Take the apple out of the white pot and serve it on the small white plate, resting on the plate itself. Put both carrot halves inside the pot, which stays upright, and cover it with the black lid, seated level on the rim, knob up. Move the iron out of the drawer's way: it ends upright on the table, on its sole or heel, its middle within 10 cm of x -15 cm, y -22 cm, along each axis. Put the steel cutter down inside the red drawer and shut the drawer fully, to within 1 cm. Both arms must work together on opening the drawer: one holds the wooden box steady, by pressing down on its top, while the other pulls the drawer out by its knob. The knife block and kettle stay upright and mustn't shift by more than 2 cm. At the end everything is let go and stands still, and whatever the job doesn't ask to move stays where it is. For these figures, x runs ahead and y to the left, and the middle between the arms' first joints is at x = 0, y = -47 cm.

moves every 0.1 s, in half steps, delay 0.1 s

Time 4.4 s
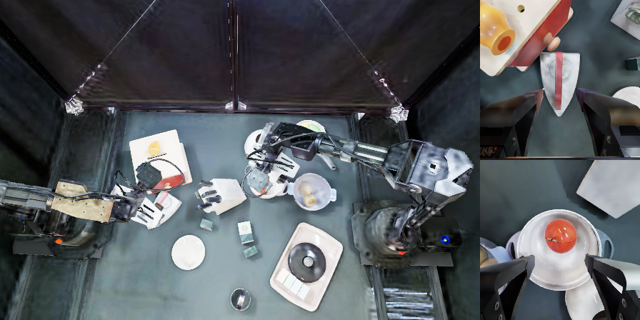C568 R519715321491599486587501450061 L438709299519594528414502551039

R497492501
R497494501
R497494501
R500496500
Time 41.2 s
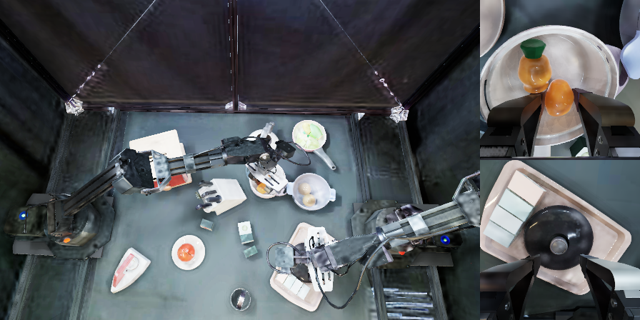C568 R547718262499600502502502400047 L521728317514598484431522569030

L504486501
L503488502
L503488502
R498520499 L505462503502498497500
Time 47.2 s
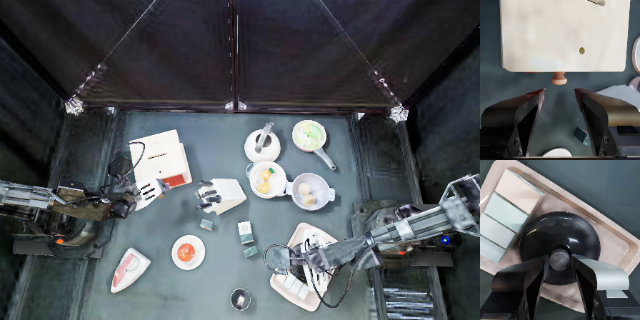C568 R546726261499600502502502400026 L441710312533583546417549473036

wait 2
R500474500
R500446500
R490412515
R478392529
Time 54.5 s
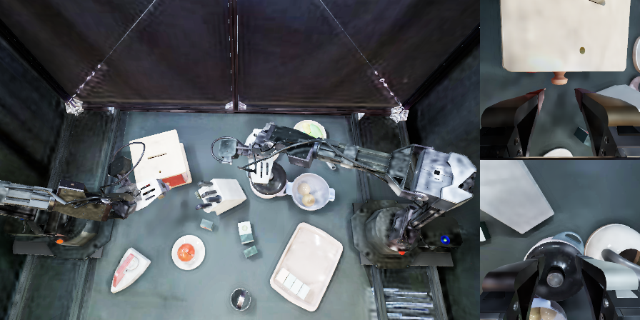C568 R506704326482598506495505400035 L441710312533583546417548473036

R439482522504508519500
R439482522504508519494
R427480526504508522494
R412478528505508525500
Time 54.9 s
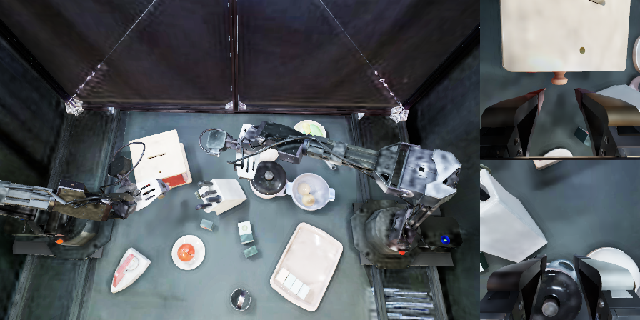C568 R495703330472596509489506401030 L441710312533583546417548473036

R437480518502506518500
R436478517504506519495
R426476520504508522495
R415474527505510525500
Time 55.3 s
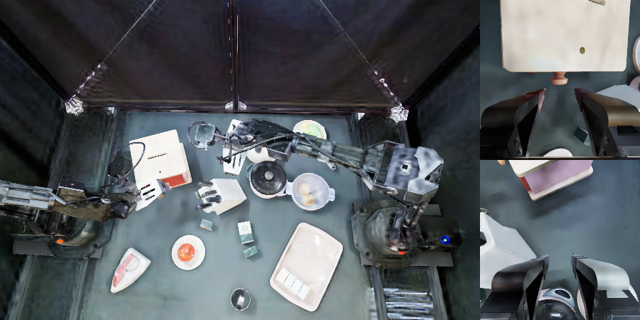C568 R484702334463592512485506401025 L441710312533583546417548473036

R437478518504506519500
R436476520504506519494
R426472525506508523494
R413470529507510526500
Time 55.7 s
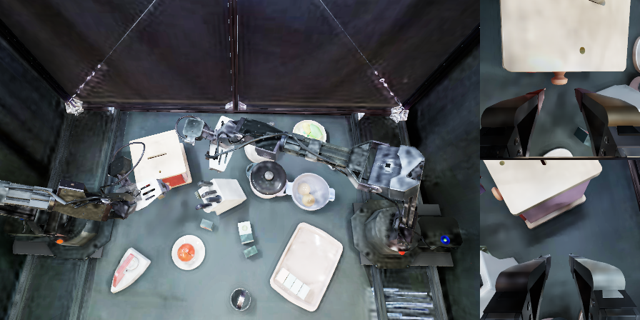C568 R472700337455588515480506402020 L441710312533583546417548473036

R437472518505506521500
R437472518504506519494
R428468524504508522494
R415466527505510528500
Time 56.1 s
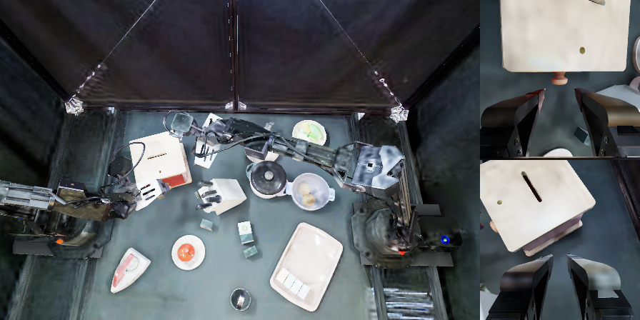C568 R461699341447583519475506403014 L441710312533583546417548473036

R441468520505506521500
R439466519505506521500 L504512505
R428462524506508523500 L507524512
R416464528505508528500 L508536517
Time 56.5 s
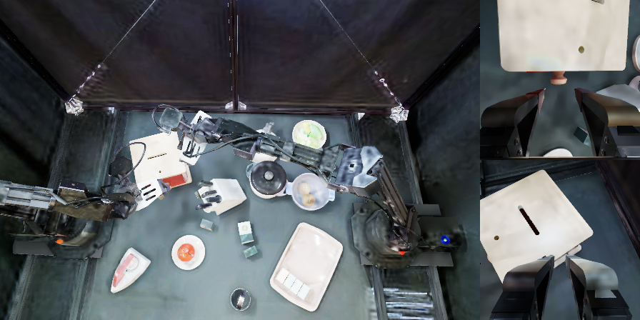C568 R451698344440577523470505405013 L442711312534582546417549474036

R441464520505504521500 L499528516
R450484517505504521495 L497526515
R453498517505506521495 L499528512
R454504515505506521500 L498526513
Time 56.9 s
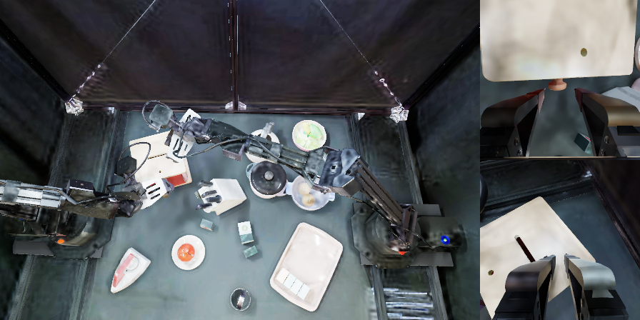C568 R441699348434570526467503406008 L444715314534582546417549474036

R470504509504502515500 L495520511
R482500505503500509500 L494514508
R491508503 L494512506
R496514502 L494512506
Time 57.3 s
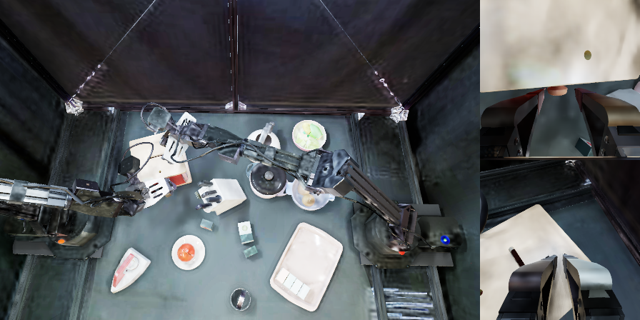C568 R436702349430565528465503406006 L445717315535582545417549474036

R501518503 L491510506
R503520502 L491508506
R503522499 L491508503
R504528498 L491508503
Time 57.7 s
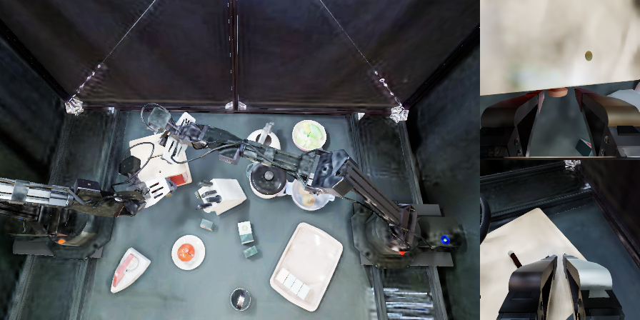C568 R435702349428563529465503406006 L445718315535582545417549475036

R504534498 L491508503
R507540497499500494500 L493506503
R507538497497500493500 L495504504
R508536498497500493500 L497502501
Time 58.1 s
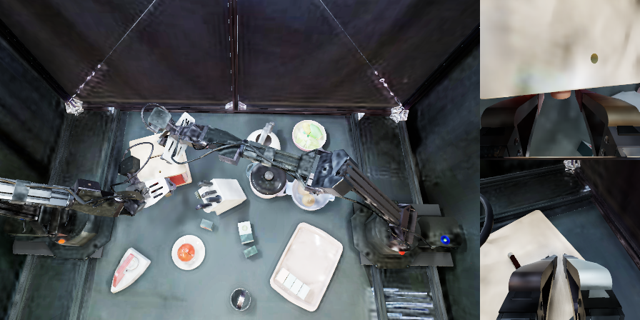C568 R435702350427562529465503406006 L444719316534582546417549474036

R508536498497500493500
R508536496498500492500
R508536498498500492500 L501498498500500500473
R508536498497500493500 L501500498500500500473
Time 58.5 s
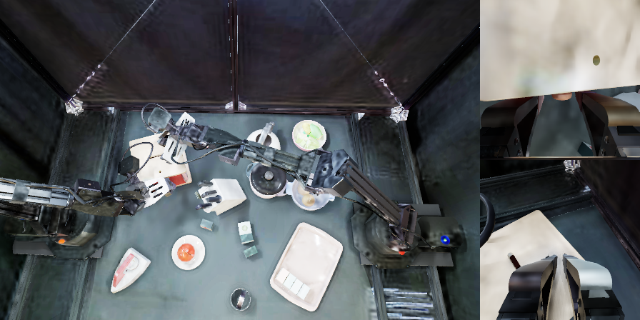C568 R435702350427561530465503406005 L444719316533582546417548473031

R509534497496500492500 L501500498500500500484
R508534498496500492500 L498502499499498502489
R508536498496500492500 L498502499499498502489
R508536498496502492500 L498502499499500502489
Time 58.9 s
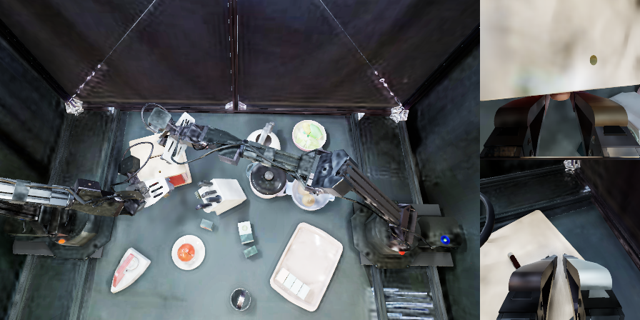C568 R435702350427561530465503406005 L444719316533582546417549474020

R510534499497502493500
R511536498498500492500
R509536497498500492500
R509538497497500491500
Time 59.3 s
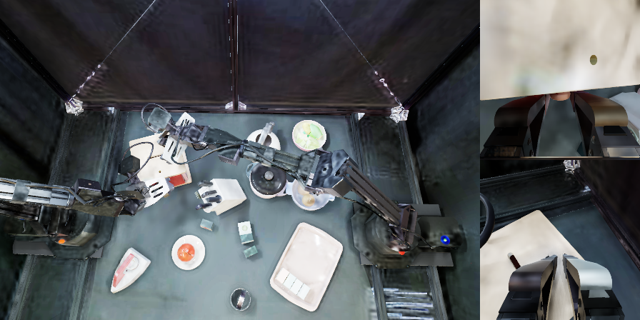C568 R435702350427561530465503406005 L444719316533582546417548473020

R508536496496500492500
R510536499496500492500
R510536499496500492500
R509536497496500492500
R508534498497500493500
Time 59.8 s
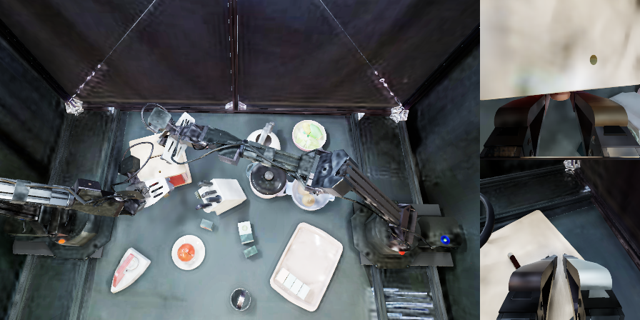C568 R435702350427561530465503406005 L444719316533582546417548473020

R510534499498500492500
R510536499498500492500 L505500482
R509536497496500492500 L510500463
R508534498497500493500 L515502450
R508534498497500493500 L515502445
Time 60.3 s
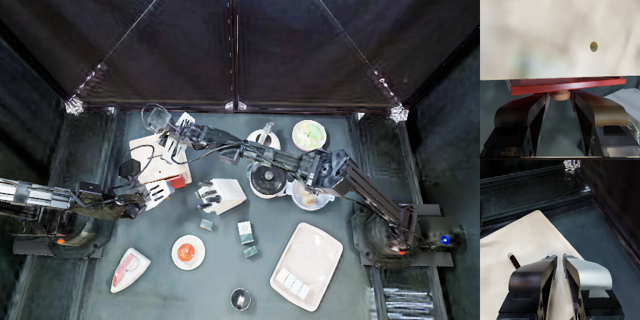C568 R435702350427561530465503406005 L445719313533582546417548473020

R508538498498500492500 L508500462
R510538499497502491500 L509500465
R508534498497500493500 L508502467
R509536497496500492500 L510500463
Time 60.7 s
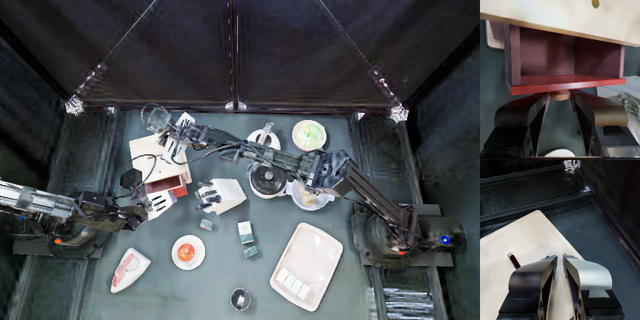C568 R435702350427561530465504406005 L447719306533582546417548473020

R509534497496500492500 L506500473
R509536497496500492500 L506500477
R509536497498500492500 L504500479
R510538499497500491500 L506500477
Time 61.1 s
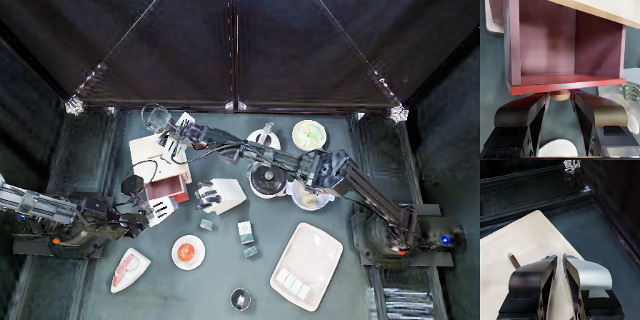C568 R435702350427561530465503406005 L448719302533582546417548473020

R508538498498500492500 L506500477
R509538497496500492500 L504502479
R509536497496500492500 L507500478
R509536497496500492500 L503502485
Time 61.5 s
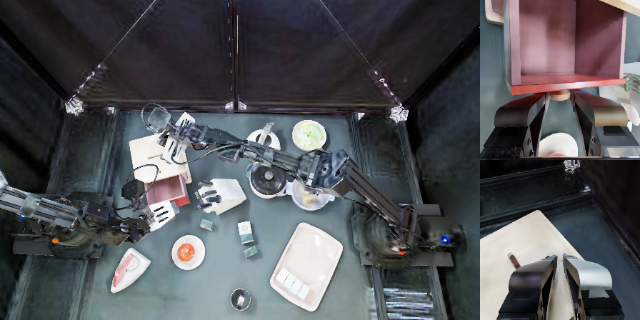C568 R435702350427561530465503406005 L449719299533582546417548473020

R508534498497500493500 L502500489
R510536499498500492500 L502500494
R510536499498500492500 L502500494
R509536497497500491500 L503500492
R509536497497500491500 L500500493
R509538497496500492500 L500500493
R509536497497500493500 L502500494
R508534498497500493500 L499502494
R508536498498500492500 L499502494500500500516
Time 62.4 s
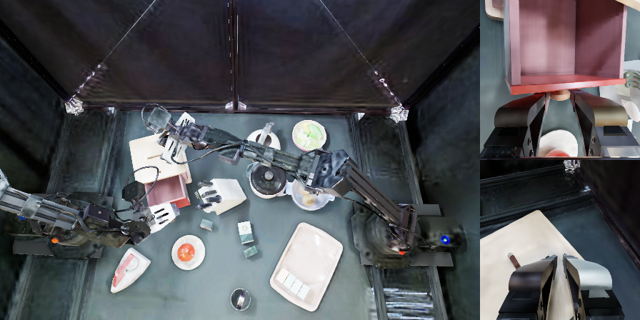C568 R435702350427561530465503406005 L449719298533582546417548473020

R509540497497500491500 L501502496500500500516
R509536497496500492500 L501500496500500500512
R509536497496500492500 L503496502
R508534498498500492500 L503496502
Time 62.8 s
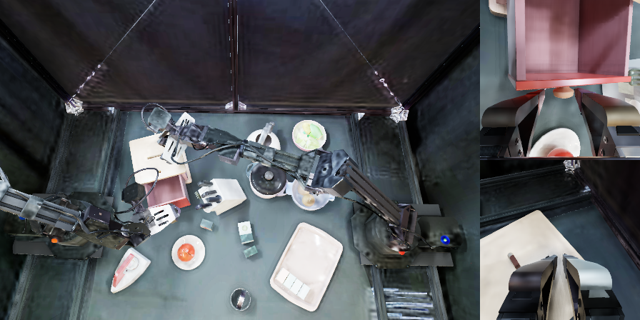C568 R435702350427561530465503406005 L449719297532583546416547472035

R510534499498500492500 L503496502
R509536497498500492500 L503496502
R509508497496502492500 L497474486499508497500
R509484497496502492500 L489452473498514496500
R523466501495504489500 L511452452498518503500
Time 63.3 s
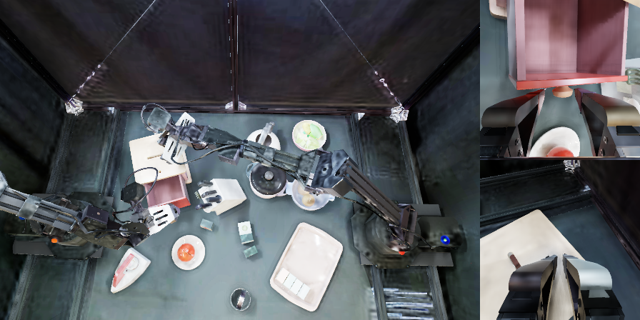C568 R435702349428563529465503407005 L448717296533583545416548475035

R532444502495506489500 L530466441499516512500
R537424506496506492500 L546474435499516516500
R551426510496506492510 L553480435499514516500
R564424516497506493510 L558486435498512518500
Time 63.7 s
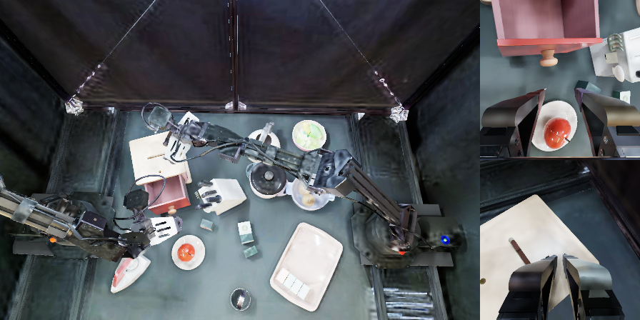C568 R441701348436572527463503407007 L453711287532585542410541484035

R575434521497506493506 L561488435498512518500
R557444523 L543490454497508512500
R559450523500506500508 L543488454495506511500
R570452518498504499508 L550488447494508513500
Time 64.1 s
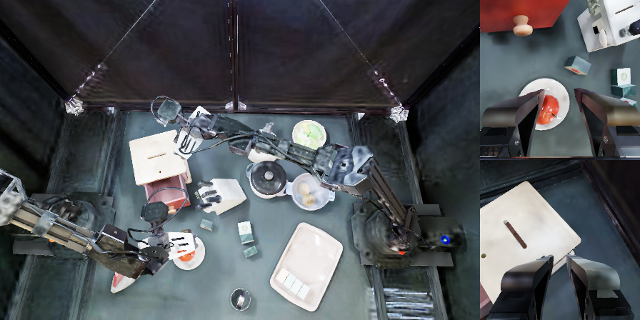C568 R451698349442577527461502408017 L462710278525588539406532489035

R580450517499504497505 L558486438493510514500
R559450520 L543488454493508507500
R562456520502506501509 L544488452490508508500
R569460515500504500509 L551486445489512509500
